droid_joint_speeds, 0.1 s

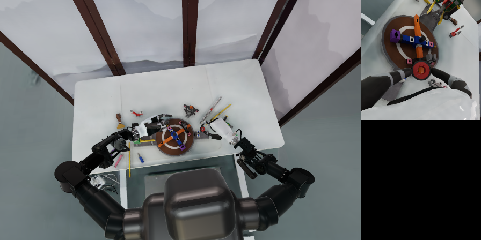R joints 28 -41 29 95 -92 -25 5, 395 -111 164, 11 78 -62, 76 33 56, 27, tips -30 130 184, -36 173 192, -34 130 137, -57 133 135, -75 133 133. L joints -68 44 0 -88 -31 -17 4, 417 56 288, 5 -85 52, 79 -29 -55, 41, tips 49 124 183, 55 179 191, 48 129 136, 70 130 131, 89 132 128. Camera 40 19 1244, 36 -2 -93, -8 -100 -2

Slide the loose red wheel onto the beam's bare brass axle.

[0.07, 0.14, 0.00, -0.06, -0.10, -0.06, 0.01, 1.00, 0.000, 0.000, 0.000, 0.000, 0.000, 0.000, 0.000, 0.000, 0.000, 0.000, 0.000, 0.000, 0.000, 0.000, 0.000, -0.08, -0.03, 0.01, 0.10, 0.09, -0.07, 0.09, 0.50, 0.000, 0.000, 0.000, 0.000, 0.000, 0.000, 0.000, 0.000, 0.000, 0.000, 0.000, 0.000, 0.000, 0.000, 0.000]
